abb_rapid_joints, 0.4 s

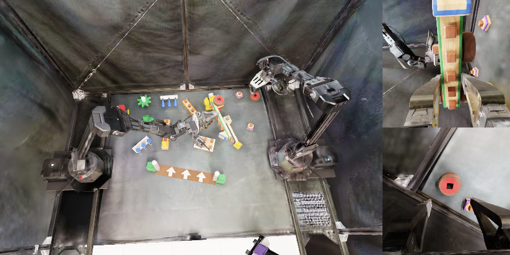R joints -73 10 17 0 60 160, 366 -358 76, 2 1 -100, -61 79 -1, 64. L joints 18 35 17 -2 -51 92, 194 -126 127, 31 -95 -3, 0 4 -100, 31. Camera -276 10 1033, 42 -2 -91, -5 -100 0
T_ROB_R: MoveAbsJ [-73.1,9.7,17.5,0.1,60.2,160.3], vmax, fine, tool0;
T_ROB_R: g_MoveTo 63.6;
T_ROB_L: MoveAbsJ [17.7,34.8,17.5,-1.8,-51.1,92.3], vmax, fine, tool0;
T_ROB_L: g_MoveTo 30.8;

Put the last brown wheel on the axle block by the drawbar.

T_ROB_R: MoveAbsJ [-73.4,10.0,18.4,0.1,60.1,160.5], vmax, fine, tool0;
T_ROB_R: g_MoveTo 64.9;
T_ROB_L: g_MoveTo 0.0;
